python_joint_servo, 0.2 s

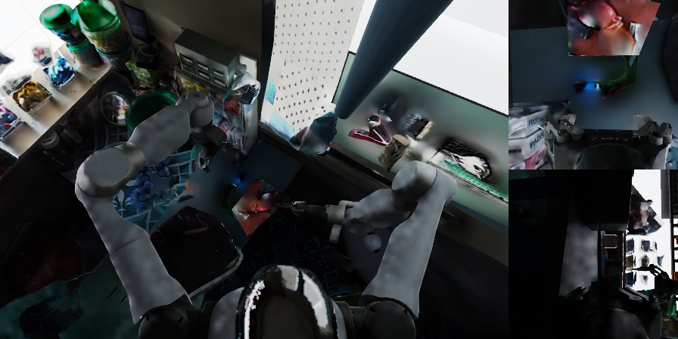R joints -155 -65 41 94 -11 -1 67, 407 -28 78, 26 95 -19, 5 19 98, 3. L joints 141 58 -80 -72 -31 -10 69, 541 180 144, -11 -13 -99, -77 63 0, 92. Camera -3 34 1269, 42 1 -91, 0 -100 -1
right.servo_j([-2.711, -1.131, 0.718, 1.634, -0.190, -0.019, 1.161])
right.gripper.move(0.003)
left.servo_j([2.453, 1.013, -1.396, -1.250, -0.540, -0.173, 1.211])
left.gripper.move(0.092)

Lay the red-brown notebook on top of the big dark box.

right.servo_j([-2.484, -1.127, 0.676, 1.804, -0.183, 0.031, 1.120])
right.gripper.move(0.000)
left.gripper.move(0.091)
